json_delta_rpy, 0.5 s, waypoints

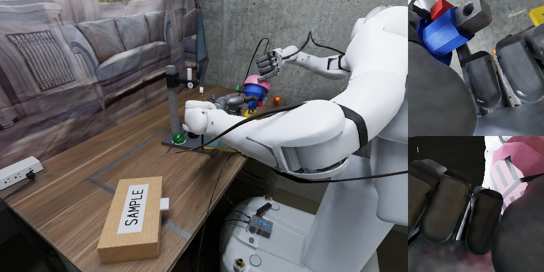R 336 36 317, 55 76 -34, 47 -62 -63, 75, tips -53 -119 236, -53 -213 236, -13 -140 136, 7 -140 130, 21 -146 122. L 315 86 256, -83 -55 -9, 50 -66 -56, 46, tips -64 142 221, -64 199 221, -25 149 130, -6 151 126, 10 156 118. Camera 98 807 546, 44 -74 -51, -86 -51 0

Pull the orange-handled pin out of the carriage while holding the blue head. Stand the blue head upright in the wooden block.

{"right": {"position": {"x": 2.8, "y": -9.9, "z": 1.9}, "rotation": {"roll": -0.1, "pitch": 0.2, "yaw": 0.1}, "grip": 0.34, "thumb": {"thumb_x": 0.0, "thumb_y": 0.1, "thumb_z": 0.0}, "index": {"index_x": 0.0, "index_y": 0.1, "index_z": 0.0}}, "left": {"position": {"x": 32.9, "y": 20.4, "z": -0.5}, "rotation": {"roll": 0.9, "pitch": -2.7, "yaw": -1.8}, "grip": 0.53}}
